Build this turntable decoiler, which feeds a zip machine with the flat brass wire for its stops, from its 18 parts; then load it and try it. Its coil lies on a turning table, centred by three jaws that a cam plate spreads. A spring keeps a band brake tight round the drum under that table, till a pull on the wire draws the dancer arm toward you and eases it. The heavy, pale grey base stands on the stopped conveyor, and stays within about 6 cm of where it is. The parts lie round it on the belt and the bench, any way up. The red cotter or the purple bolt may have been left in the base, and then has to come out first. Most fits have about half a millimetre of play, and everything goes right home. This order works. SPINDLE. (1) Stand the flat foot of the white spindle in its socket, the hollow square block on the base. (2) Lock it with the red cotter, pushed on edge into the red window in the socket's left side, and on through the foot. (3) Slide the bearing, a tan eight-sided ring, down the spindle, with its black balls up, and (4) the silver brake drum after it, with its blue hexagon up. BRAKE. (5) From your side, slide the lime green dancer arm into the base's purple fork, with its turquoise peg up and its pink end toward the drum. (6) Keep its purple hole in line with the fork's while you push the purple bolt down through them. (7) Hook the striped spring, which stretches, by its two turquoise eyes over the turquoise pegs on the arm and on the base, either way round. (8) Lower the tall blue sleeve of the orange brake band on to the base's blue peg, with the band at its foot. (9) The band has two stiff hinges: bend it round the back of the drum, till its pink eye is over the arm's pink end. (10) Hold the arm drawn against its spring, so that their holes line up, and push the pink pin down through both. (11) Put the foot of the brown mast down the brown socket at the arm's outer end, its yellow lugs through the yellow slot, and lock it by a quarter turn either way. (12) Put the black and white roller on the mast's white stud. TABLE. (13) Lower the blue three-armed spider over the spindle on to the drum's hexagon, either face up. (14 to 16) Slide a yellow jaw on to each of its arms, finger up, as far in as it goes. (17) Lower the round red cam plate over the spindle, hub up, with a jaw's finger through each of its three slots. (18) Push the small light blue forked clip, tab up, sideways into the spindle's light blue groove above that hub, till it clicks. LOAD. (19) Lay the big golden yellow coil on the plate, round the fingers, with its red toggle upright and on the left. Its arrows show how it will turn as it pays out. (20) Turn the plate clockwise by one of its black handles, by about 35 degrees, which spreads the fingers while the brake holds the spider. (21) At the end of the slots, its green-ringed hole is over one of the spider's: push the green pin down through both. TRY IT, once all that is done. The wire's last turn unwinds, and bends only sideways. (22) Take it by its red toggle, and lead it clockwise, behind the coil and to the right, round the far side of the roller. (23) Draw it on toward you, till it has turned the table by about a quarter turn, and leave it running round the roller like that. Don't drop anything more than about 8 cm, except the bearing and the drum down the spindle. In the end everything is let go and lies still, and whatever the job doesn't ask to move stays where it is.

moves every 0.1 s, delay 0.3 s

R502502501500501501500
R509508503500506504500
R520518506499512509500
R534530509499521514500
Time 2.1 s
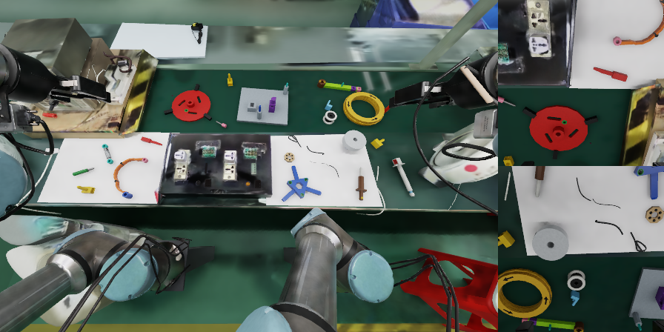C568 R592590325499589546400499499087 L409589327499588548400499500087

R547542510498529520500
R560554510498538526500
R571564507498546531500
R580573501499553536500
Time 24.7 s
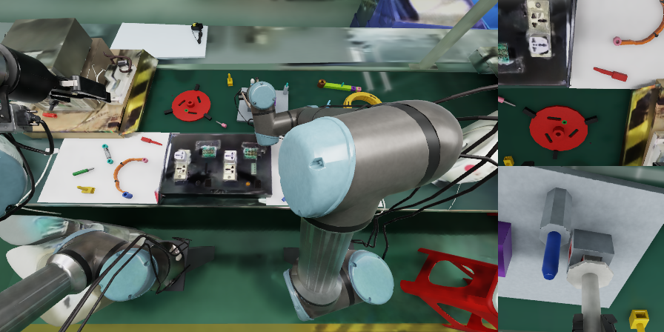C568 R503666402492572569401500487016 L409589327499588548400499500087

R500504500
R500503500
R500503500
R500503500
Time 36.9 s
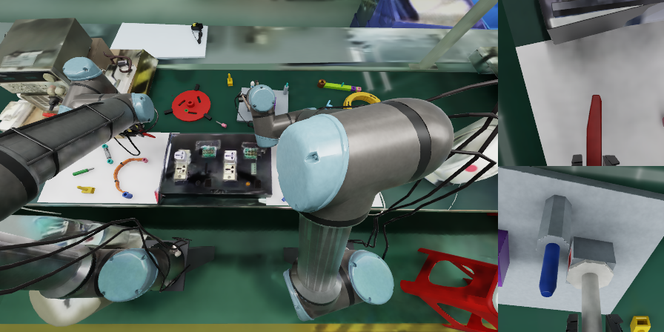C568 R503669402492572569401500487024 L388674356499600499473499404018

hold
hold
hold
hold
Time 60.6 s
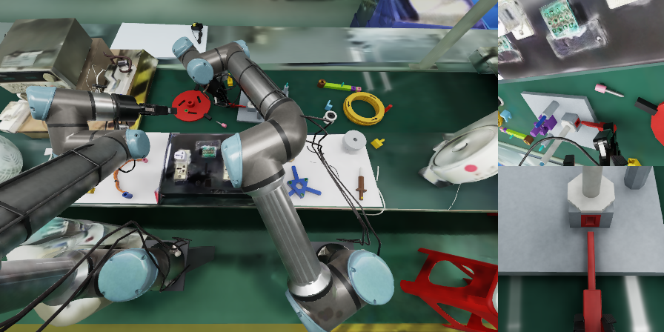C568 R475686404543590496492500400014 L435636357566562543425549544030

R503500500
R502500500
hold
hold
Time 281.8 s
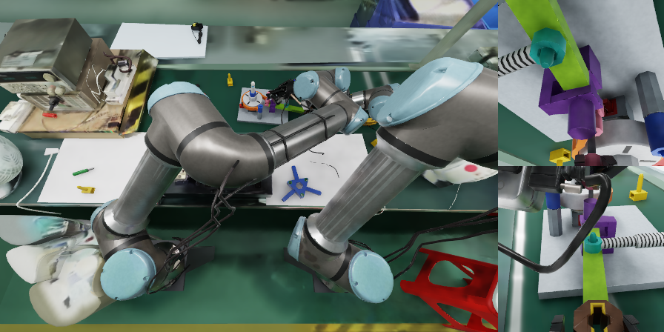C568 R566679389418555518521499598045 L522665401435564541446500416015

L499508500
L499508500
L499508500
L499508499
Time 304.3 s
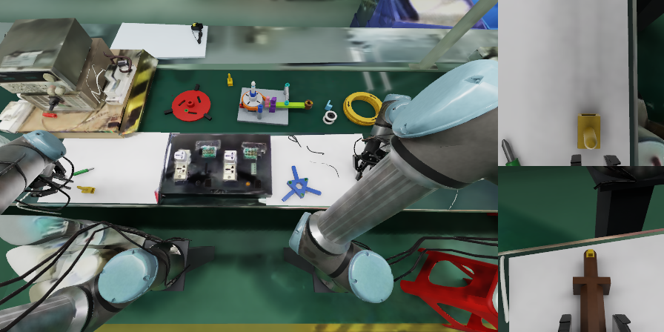C568 R616687309484570430402500521034 L333670299500600500497500400020

R499503498500501500466
R499502499500501500466
R499502499
R499501500500500500477
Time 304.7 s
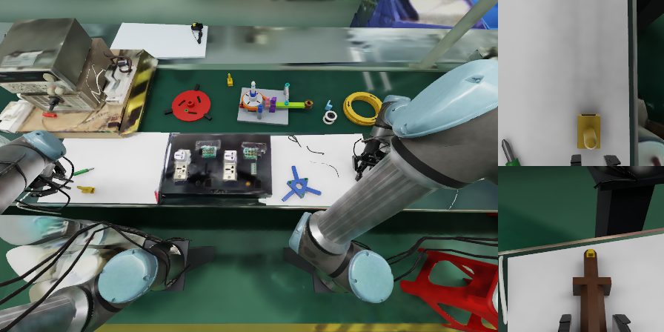C568 R616688308484570430402500521034 L333670299500600500497500400020

R499501500500500500480
R499501500500500500480
R499501500500500500480
hold
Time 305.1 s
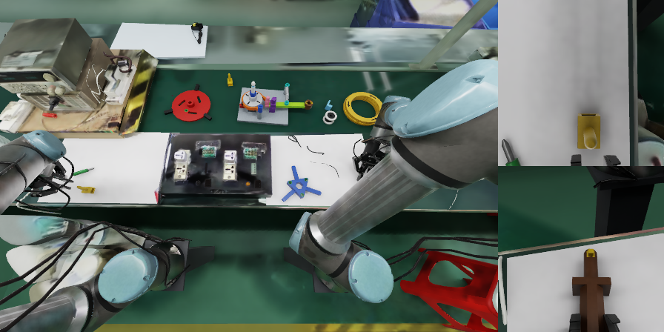C568 R616688308484570430402500522020 L333670299500600500497500400020

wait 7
R499495500
R499489500
R499484500
R499479500
R500476501
R500480501
R500486501
R500491501
R500495501
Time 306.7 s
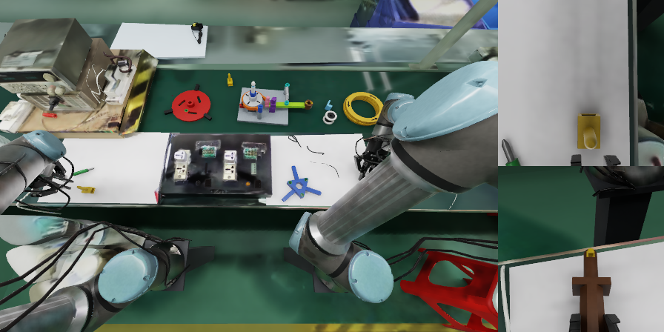C568 R616684308484570430402500522020 L333670299500600500497500400020

R500497501
R500498501
hold
hold
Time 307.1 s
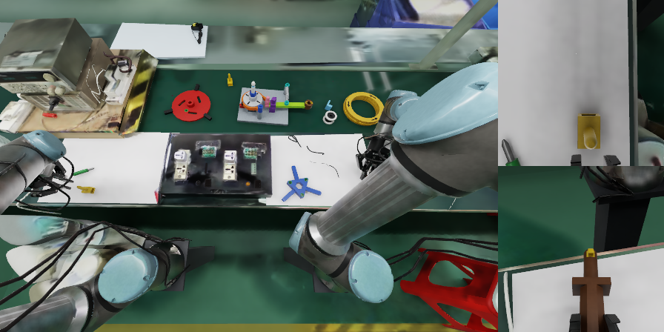C568 R616681308484570430402500522020 L333670299500600500497500400020

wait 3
R500500501500500499490
R501499505500501496490
R502498510500501492490
R504496518500502487490
R505495526501503482490
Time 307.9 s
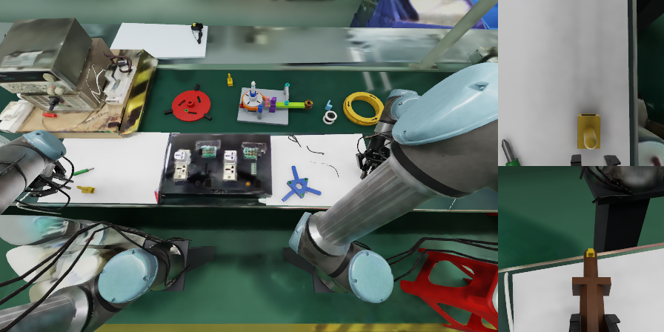C568 R616681308484570430402500522020 L333670299500600500497500400020

R505493535502505476490
R504491543503506472490
R503488551505508468490
R500485558507509464490
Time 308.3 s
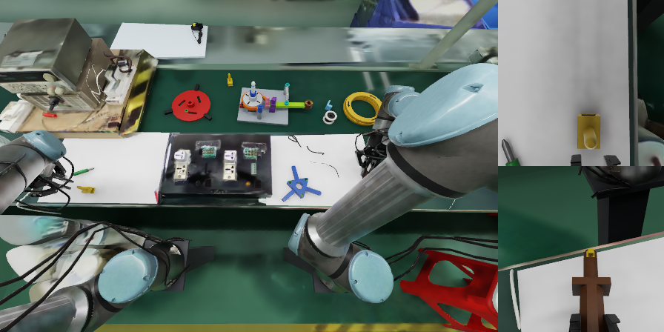C568 R616680312490571431403509524020 L334670299500600500497500400020

R497483564510510462490
R492480569513511460490
R487477573517512459490
R482474576520513459490
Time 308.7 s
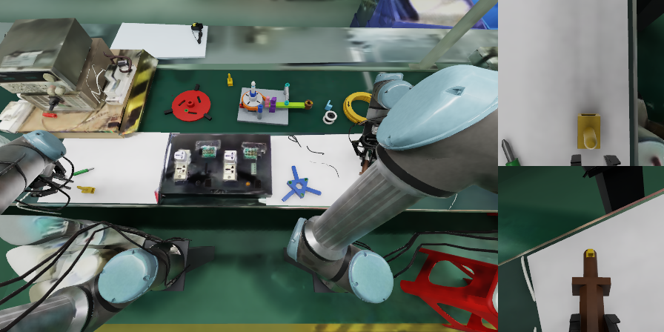C568 R617677324505575434410533530020 L334670299500600500497500400020

R476472578523514460490
R471470578526515461490
R466468577528515464490
R462467574530515466490
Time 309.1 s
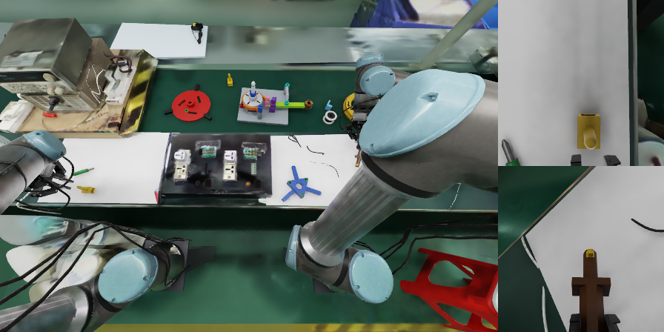C568 R614671341525578442430556544020 L334670299500600500497500400020

R458466570531515469490
R456467566531514473490
R456468560530513476490
R457470553529512480490
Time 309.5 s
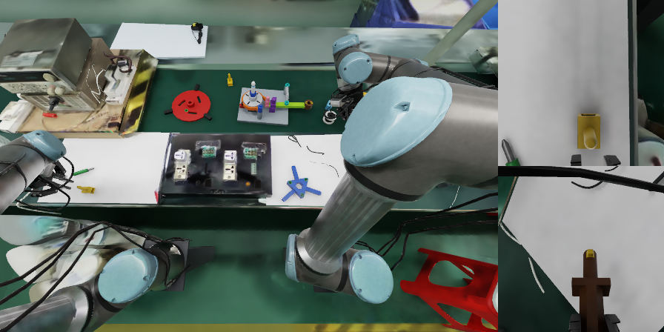C568 R607663359544578456455561565020 L334670299500600500497500400020

R460473546526510483490
R464476538523509486490
R470481530518507490490
R478486522513505493490
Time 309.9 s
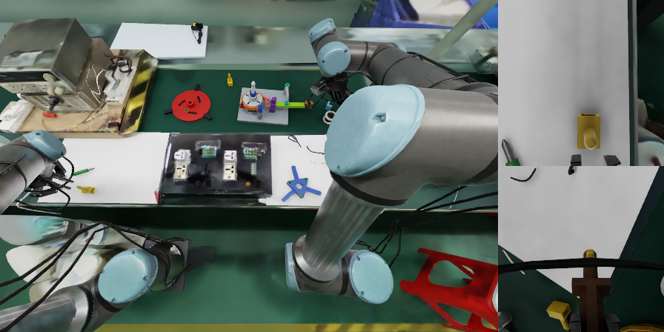C568 R596655374556577471475550583020 L334670299500600500497500400020

R486492514509503496490
R492496508505502497490
R496499504502501498490
R499501502
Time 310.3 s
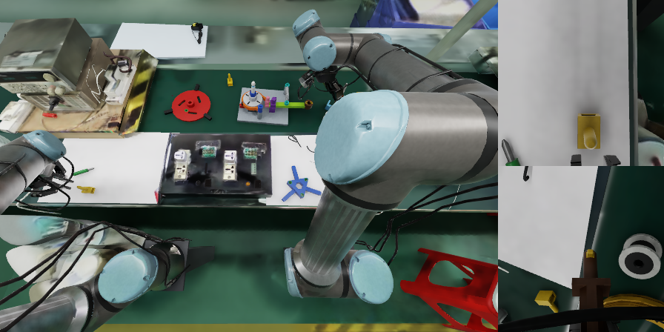C568 R588650382562576480485537592020 L334670299500600500497500400020

hold
hold
hold
hold
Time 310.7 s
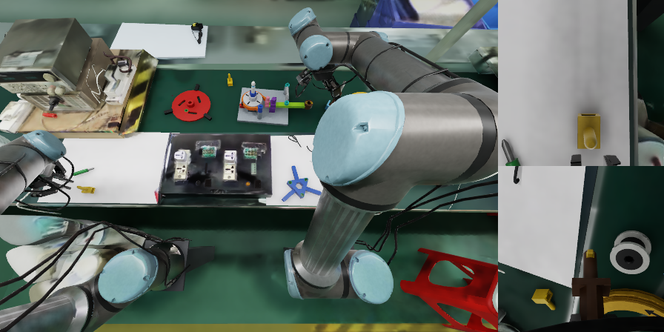C568 R587649383563576481487534593020 L334670299500600500497500400020

hold
hold
hold
R495500505503501499490
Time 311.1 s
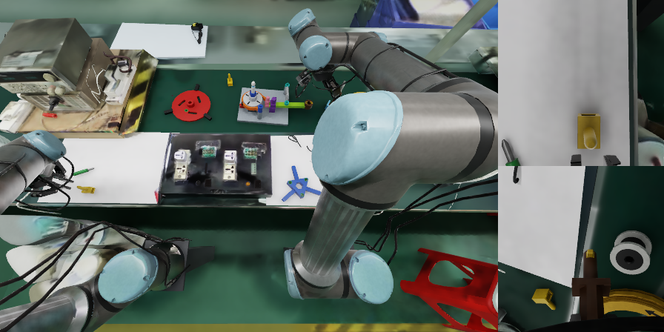C568 R587650383563575481487534593020 L334670299500600500497500400020

R483501518511503496490
R467502533520507493490
R452504546529509491490
R444504550532511491490
R449504544529509492490
R462502531521507495490
R476501519513504497490
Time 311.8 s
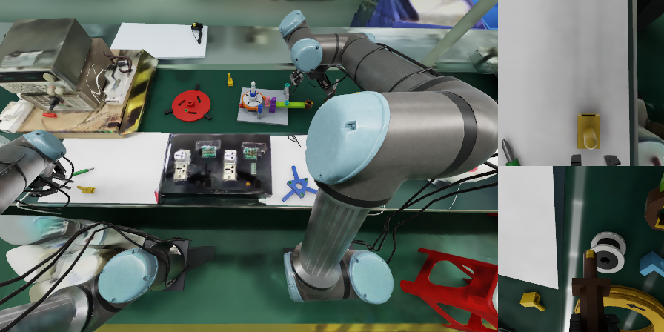C568 R581650390566574488493522597020 L334670299500600500497500400020

R487500510507502498490
R493500505504501499490
R497500503
R498500501
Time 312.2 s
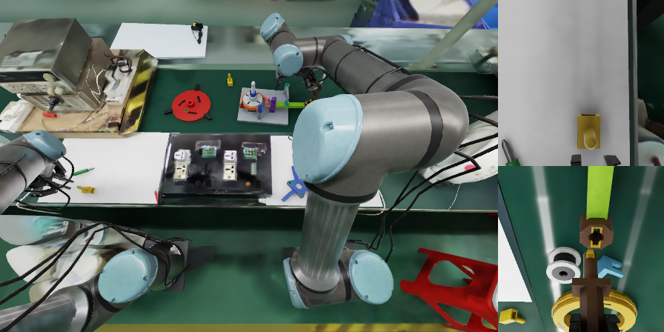C568 R571651398569572498500503600020 L334670299500600500497500400020

hold
hold
hold
hold
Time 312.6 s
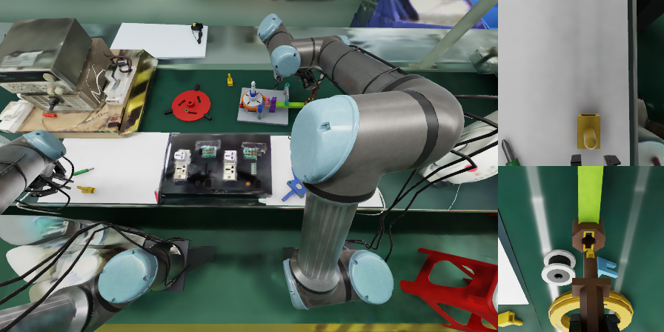C568 R569651399570572500500500600020 L334670299500600500497500400020

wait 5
R500500500
R500501500
R500502500
R500503500499500501490
R500504501
R500504501
R500504501
R500505501
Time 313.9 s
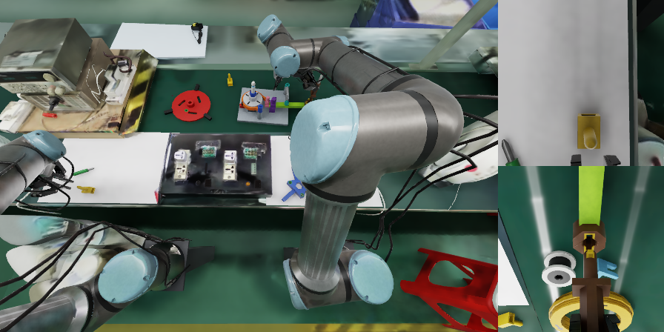C568 R569651399570572500500501600020 L334670299500600500497500400020

R500505501
R500505501
R500505501
R500505501
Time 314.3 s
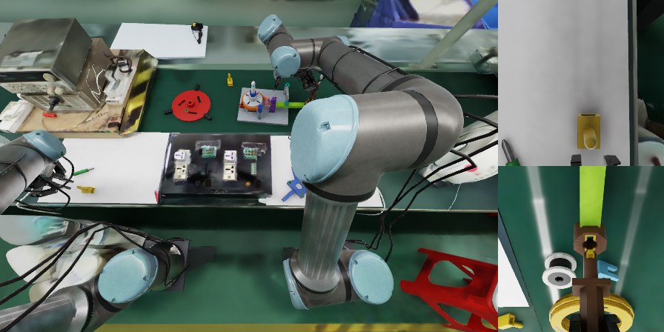C568 R569652399569572499500501600020 L334670299500600500497500400020

R500504500
R500504500
R500503500
R500503500
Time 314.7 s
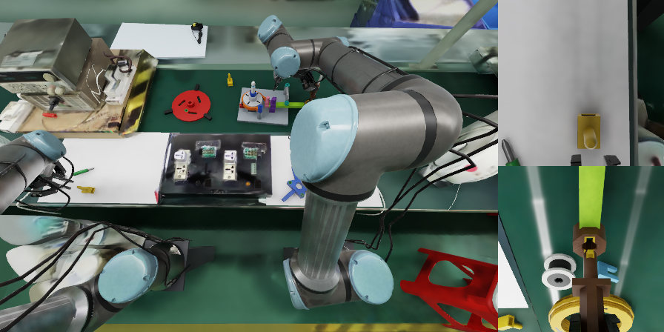C568 R569653399569572499500501600020 L334670299500600500497500400020

R500502500
hold
hold
hold
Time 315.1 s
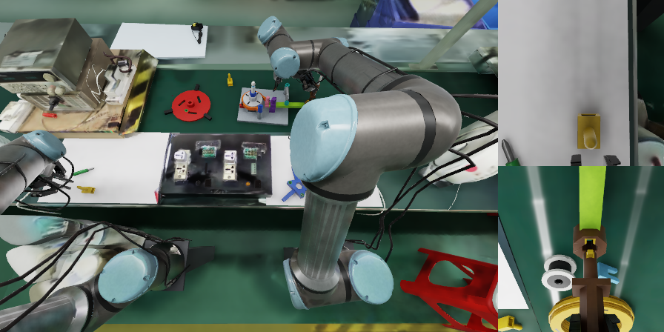C568 R569653399569572499500501600020 L334670299500600500497500400020

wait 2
R500503500
R500506500
R500510500
R500513500
R500511500
R500511500
R500511500
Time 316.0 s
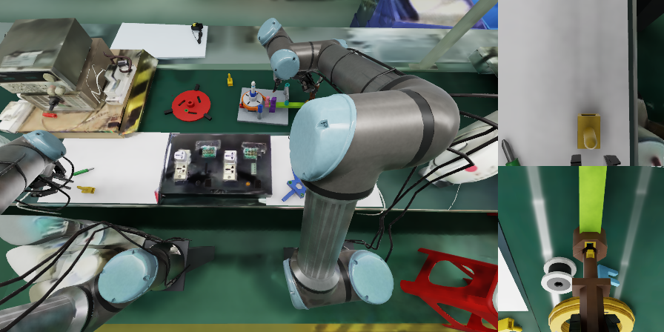C568 R569655399569572499500501600020 L334670299500600500497500400020

R500511500
R500510500
R500510500
R500509500
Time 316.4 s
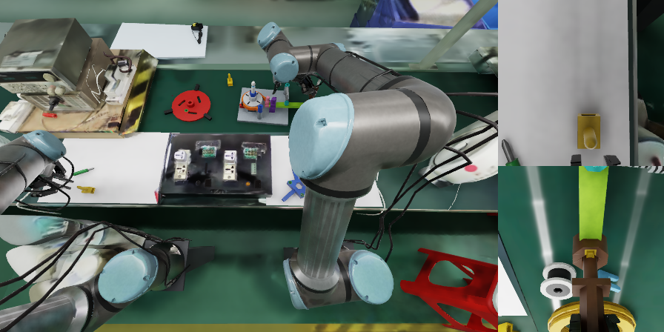C568 R569657399569572499500501600020 L334670299500600500497500400020

R500508500
R500506500
R500506500
R500506500
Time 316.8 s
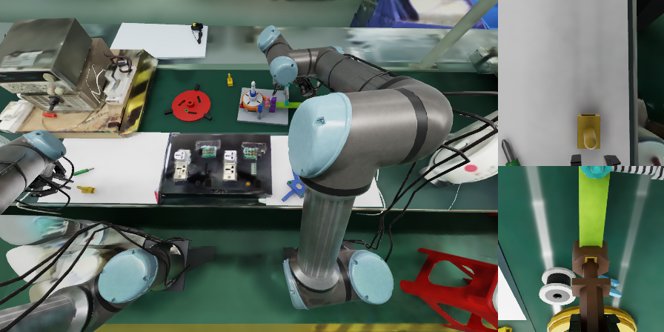C568 R569660399569572499500501600020 L334670299500600500497500400020

R500505500
R500505500
R500505500
R500505500
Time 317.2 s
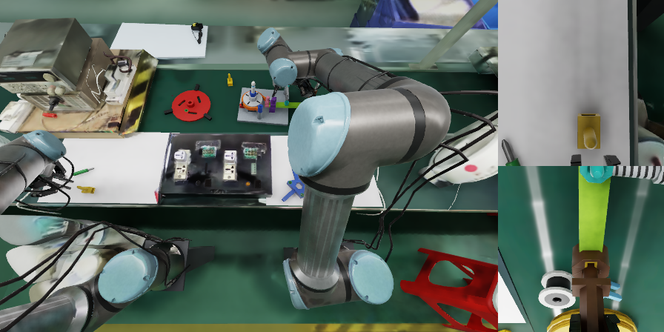C568 R569661399569572499500501600020 L334670299500600500497500400020

R500505500
R500504500
R500503500
R500503500
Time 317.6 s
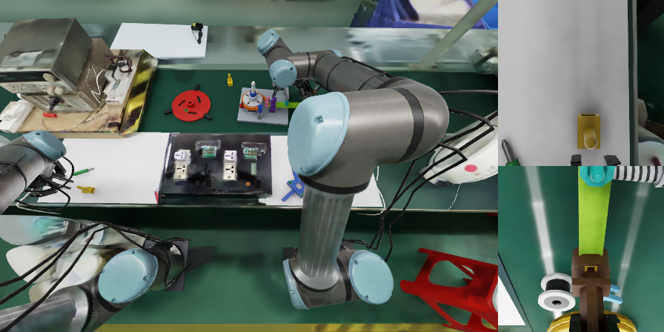C568 R569662399569572499500501600020 L334670299500600500497500400020

R500504500
R500504500
R500504500
R500504500
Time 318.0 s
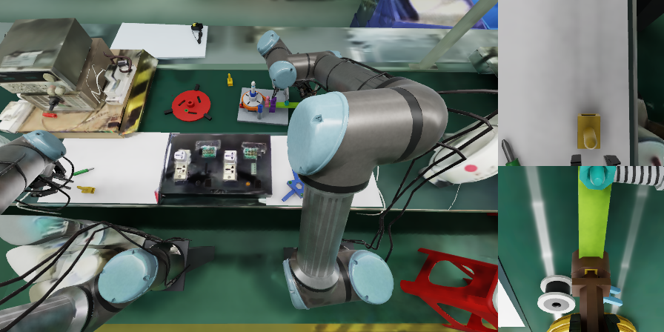C568 R569663399569572499500501600020 L334670299500600500497500400020

R500503500
R500502500
hold
hold
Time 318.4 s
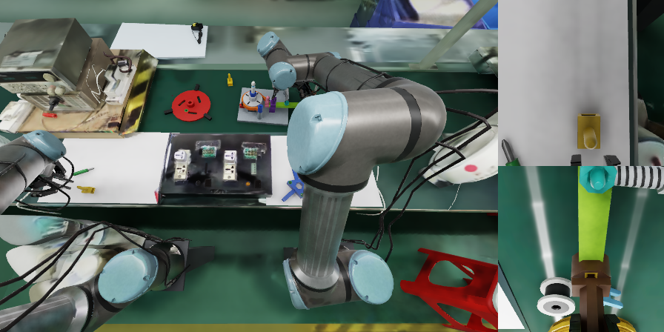C568 R569664399569572499500501600020 L334670299500600500497500400020

hold
R500501500500495501490
R500501500500489501490
R500501500500482501490
R500500499500476501490
R500500499500472501490
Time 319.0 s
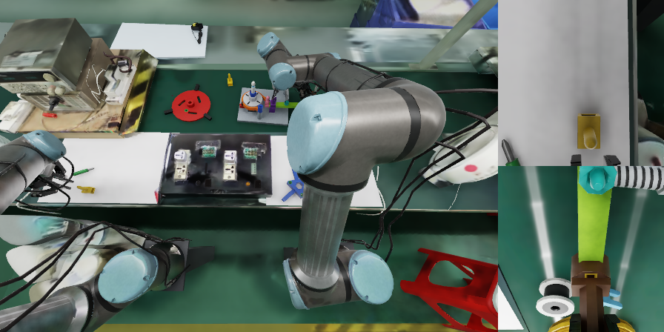C568 R569665399569572500499501600020 L334670299500600500497500400020

R500500499500469500490
R500500499500468500490
R499500499500467500490
R499500498500467500490
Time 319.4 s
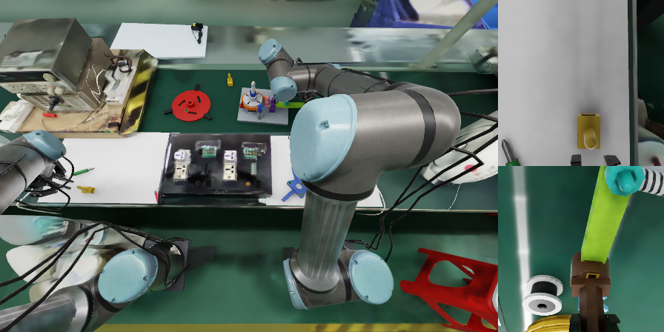C568 R569665399567573513481501598020 L334670299500600500497500400020

R499500498500466500490
R499500498500466500490
R500500499500466500490
R500500499500466500490
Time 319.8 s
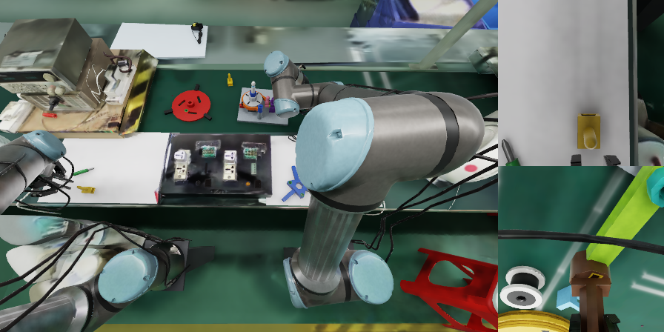C568 R569665400561573530455500590020 L334670299500600500497500400020

R500500499501466500490
R500500499501466499490
R500500499501467499490
R500500499501467499490
